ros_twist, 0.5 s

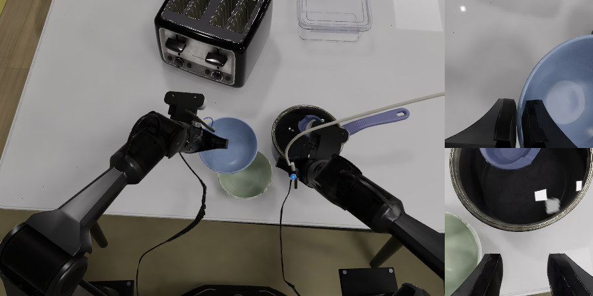R 273 -137 145, 41 0 -91, -23 -97 -11, 34. L 339 97 150, 37 -22 -90, -21 -97 15, 3. Camera -13 32 903, 40 2 -91, 2 -100 -1

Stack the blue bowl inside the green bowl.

right_twist: {linear: {x: 0.000, y: 0.000, z: 0.000}, angular: {x: 0.00, y: 0.00, z: 0.00}}
right_gripper: {position: 0.034}
left_twist: {linear: {x: -0.001, y: 0.001, z: 0.002}, angular: {x: 0.00, y: 0.00, z: 0.00}}
left_gripper: {position: 0.000}
